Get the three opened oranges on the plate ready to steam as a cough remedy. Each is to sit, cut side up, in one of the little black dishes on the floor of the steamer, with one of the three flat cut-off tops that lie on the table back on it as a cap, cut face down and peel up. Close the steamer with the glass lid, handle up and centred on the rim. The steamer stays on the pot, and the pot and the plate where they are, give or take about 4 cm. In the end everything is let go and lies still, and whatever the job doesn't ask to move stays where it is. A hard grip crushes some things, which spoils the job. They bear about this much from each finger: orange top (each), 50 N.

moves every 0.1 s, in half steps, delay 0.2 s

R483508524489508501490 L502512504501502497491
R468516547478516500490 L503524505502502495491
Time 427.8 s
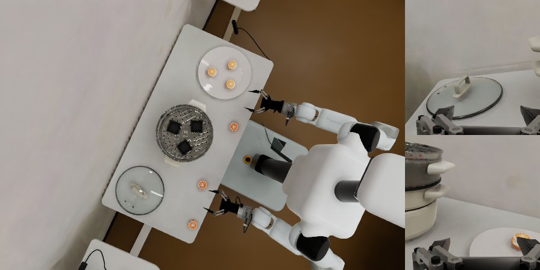C588 R559828312407528524521485597089e709785258 L503821179407526525529517594089e645779113

R456514560476520501493 L504538509502504490493e475500477
R452512562478522500500 L506546513501504488500e469500473
R458510550481518498500e452540524 L504540509500504491500
R456510546483518497500e449538532 L507540510502504490500
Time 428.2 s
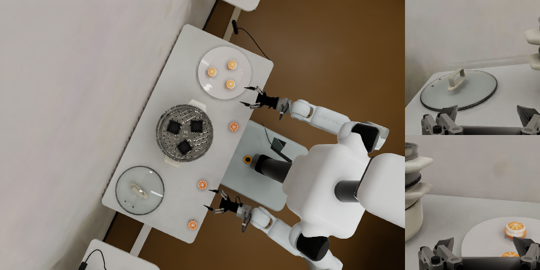C588 R553832321411534531533499595080e702791259 L504826180409531527532514594081e643779111

R452518548485518492500 L507544510504504489500
R455512540487514495500 L506538508502504490500
R453510539487516495500 L505540506502504490500e482504491
R451522545485520487500e422536537 L506544508504504489500e480506492
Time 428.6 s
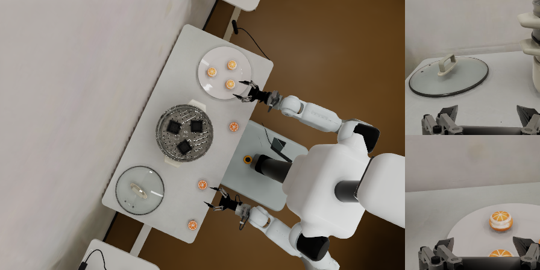C588 R545836330417541537544509589080e690799264 L505834182412536530535510593081e640780110

R452510533487514493500e436524547 L506538508500502491500
R450508534490514489500 L504536507501502493500
R452524542488520481500 L504538509503502492500
R451506527491514491500e424520531 L504532504502502495500
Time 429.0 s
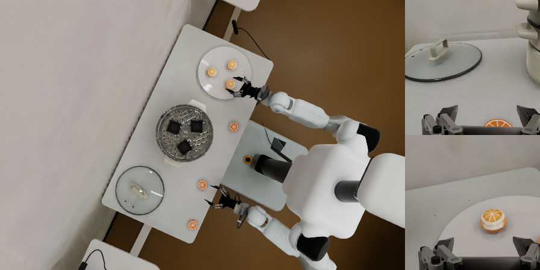C588 R537842339429555544558511580080e673806269 L506843184415542532538505592081e637782110

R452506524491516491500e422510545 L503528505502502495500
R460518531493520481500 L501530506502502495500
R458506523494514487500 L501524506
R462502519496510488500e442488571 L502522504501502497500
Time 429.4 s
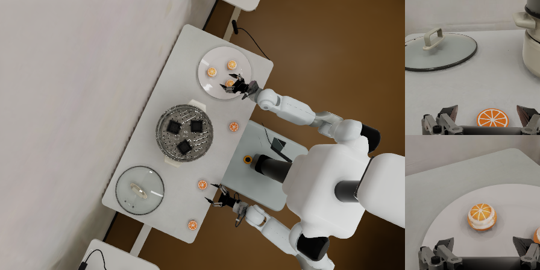C588 R530846344440565548569511571080e660809276 L507848185417544534539503592081e636783110

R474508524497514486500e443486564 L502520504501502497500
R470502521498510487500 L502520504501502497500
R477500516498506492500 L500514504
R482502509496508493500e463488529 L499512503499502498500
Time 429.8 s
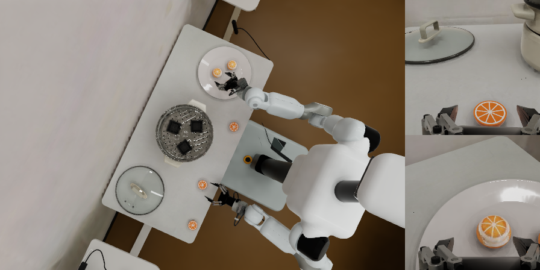C588 R524847347451571550576506565080e648807286 L507851186418545535540501592081e635784111

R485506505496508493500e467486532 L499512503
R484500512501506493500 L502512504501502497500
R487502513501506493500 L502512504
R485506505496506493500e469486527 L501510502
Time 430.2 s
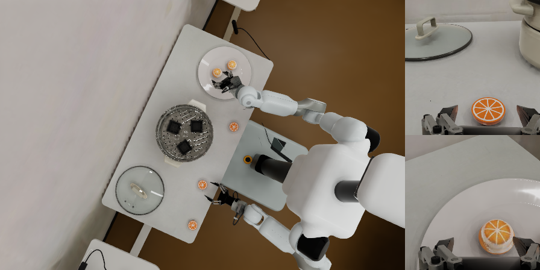C588 R522848349457574552580504560080e640805291 L507853186419546536541500591081e634785111

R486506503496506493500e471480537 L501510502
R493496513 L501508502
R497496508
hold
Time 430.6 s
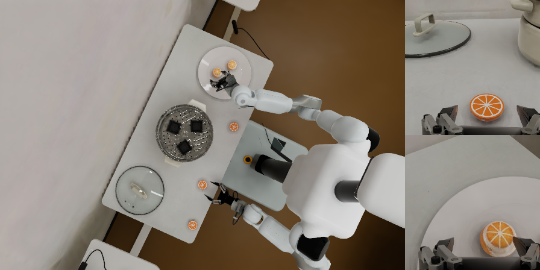C588 R519849350462577552582501558080e635804294 L507855187419546536541500591081e633785111

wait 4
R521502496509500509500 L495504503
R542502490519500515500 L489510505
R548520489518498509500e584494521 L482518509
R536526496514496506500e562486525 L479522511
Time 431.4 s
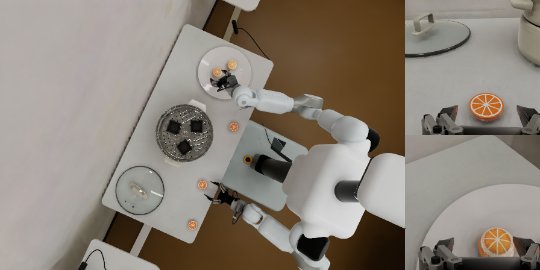C588 R522848350458570558582502557080e639803296 L506856187419546537541500591081e632787112

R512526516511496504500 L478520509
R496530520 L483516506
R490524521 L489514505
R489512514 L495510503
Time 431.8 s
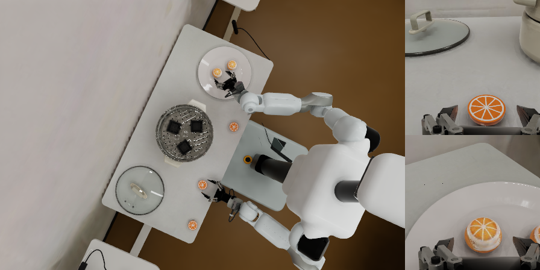C588 R526854351455565561581501558080e648802298 L502859189419546537541500591081e629790114

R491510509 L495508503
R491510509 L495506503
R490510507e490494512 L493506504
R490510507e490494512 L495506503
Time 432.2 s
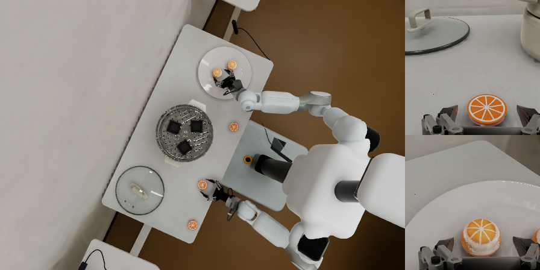C588 R524856355455565562582501558080e646802299 L500861190419546537541500591081e627791115

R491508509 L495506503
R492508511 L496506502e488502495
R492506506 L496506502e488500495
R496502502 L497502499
